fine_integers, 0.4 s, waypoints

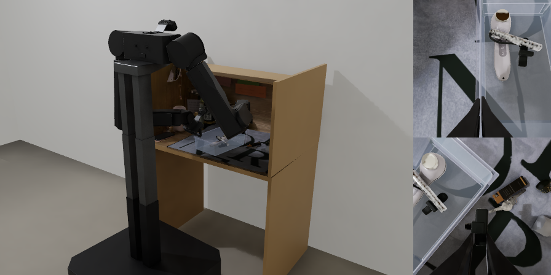R 531 -208 109, 32 19 -93, 58 -82 3, 16. L 418 -9 73, 62 -4 -79, -7 -100 -1, 1. Base. Camera -1096 -1336 795, 72 61 -34, 65 -76 0
53110,-20823,10921,-28571,-9189,-5590,1620,41838,-852,7266,29492,-1087,10219,114,0,0,0

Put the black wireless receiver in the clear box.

55318,-14982,11785,-30444,-2456,-6912,884,41838,-854,7266,29487,-1110,10213,17,0,0,5
